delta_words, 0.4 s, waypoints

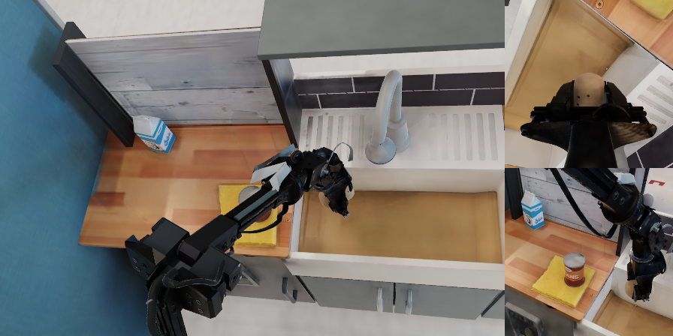R -56 763 317, 9 99 13, -44 -8 89, 33. Camera 797, -22 87 44, 97 24 0

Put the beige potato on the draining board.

R right 6 up 17 away 87 tipaway 5 ccw 7 tipright 3 close 15
